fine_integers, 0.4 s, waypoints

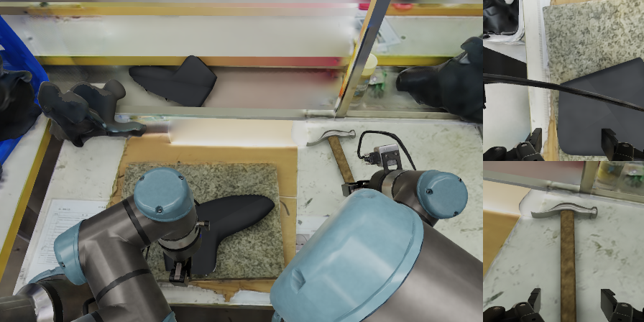R 419 -290 76, 51 8 -86, 19 -98 2, 71. L 232 113 104, 0 0 -100, 100 -10 0, 70. Camera 10 8 859, 52 -1 -85, -1 -100 0
41940,-29041,7607,-29872,-2908,-8252,7080,23228,11326,10353,23246,21110,-12,6989

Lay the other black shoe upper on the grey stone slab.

41941,-29045,7602,-29870,-2907,-8248,6989,32319,7127,15190,24058,19855,1526,7057
